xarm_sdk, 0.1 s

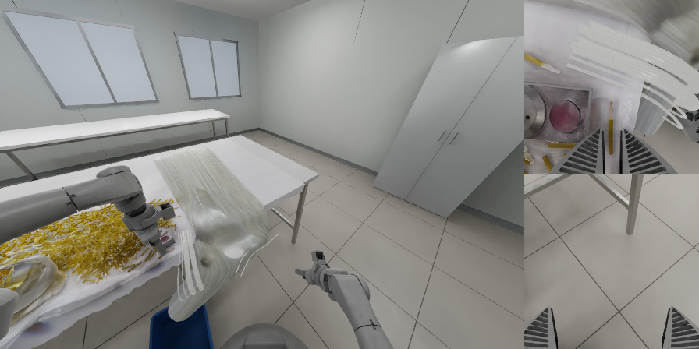R 444 -223 -203, 50 1 -87, -1 -100 -2, 119. L 414 434 31, 0 1 -100, -64 -77 -1, 18. Base. Camera 57 24 644, 84 -1 -54, 0 -100 1
right.set_servo_cartesian([443.6, -223.0, -203.0, -178.7, -30.1, -1.3])
right.set_gripper_position(845)
left.set_servo_cartesian([414.1, 434.3, 31.2, -179.6, 0.1, -39.8])
left.set_gripper_position(126)
base.move(0.0, 0.0, 0.0)

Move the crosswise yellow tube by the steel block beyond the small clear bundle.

right.set_servo_cartesian([443.4, -223.0, -203.1, -178.7, -30.0, -1.3])
right.set_gripper_position(844)
left.set_servo_cartesian([414.2, 434.2, 28.4, -179.6, 0.1, -39.8])
base.move(-0.1, 0.0, 0.0)
